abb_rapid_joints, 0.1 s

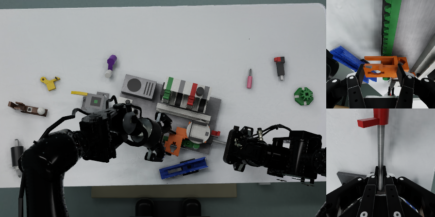R joints 94 -25 -53 100 -97 10 -7, 319 -187 44, 23 21 -95, -95 25 -17, 10. L joints -87 4 37 -65 -74 1 33, 328 5 57, -12 -48 -87, 97 -25 1, 62. Camera 186 27 1243, 21 0 -98, -1 -100 0
T_ROB_R: MoveAbsJ [93.7,-25.4,-53.5,99.7,-97.3,10.0,-6.9], vmax, fine, tool0;
T_ROB_R: g_MoveTo 9.8;
T_ROB_L: MoveAbsJ [-87.0,4.0,36.6,-65.5,-73.6,1.2,33.1], vmax, fine, tool0;
T_ROB_L: g_MoveTo 61.9;

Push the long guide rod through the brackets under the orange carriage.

T_ROB_R: MoveAbsJ [93.4,-24.3,-52.7,98.9,-96.4,10.5,-6.8], vmax, fine, tool0;
T_ROB_R: g_MoveTo 0.0;
T_ROB_L: g_MoveTo 21.4;
